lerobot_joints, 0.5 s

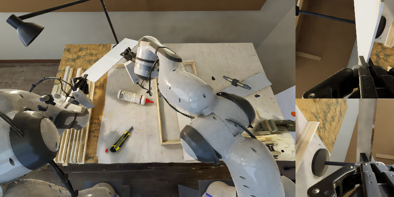R joints 40 46 -8 -77 128 159 -40, 735 205 219, 61 72 -34, 22 26 94, 4. L joints 13 12 9 -144 -140 116 53, 602 407 194, 96 -23 -13, -20 -29 -94, 4. Camera 104 66 926, 44 0 -90, -1 -100 0
{"right_j1.pos": 40.3, "right_j2.pos": 45.8, "right_j3.pos": -8.3, "right_j4.pos": -77.1, "right_j5.pos": 127.7, "right_j6.pos": 159.3, "right_j7.pos": -40.4, "right_grip.pos": 5, "left_j1.pos": 13.3, "left_j2.pos": 11.8, "left_j3.pos": 8.6, "left_j4.pos": -144.3, "left_j5.pos": -140.1, "left_j6.pos": 115.7, "left_j7.pos": 53.2, "left_grip.pos": 4}

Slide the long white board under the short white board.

{"right_j1.pos": 39.6, "right_j2.pos": 43.4, "right_j3.pos": -8.4, "right_j4.pos": -80.8, "right_j5.pos": 128.4, "right_j6.pos": 157.6, "right_j7.pos": -42.0, "right_grip.pos": 0, "left_j1.pos": 13.3, "left_j2.pos": 10.4, "left_j3.pos": 9.5, "left_j4.pos": -146.3, "left_j5.pos": -137.1, "left_j6.pos": 114.6, "left_j7.pos": 53.4, "left_grip.pos": 53}
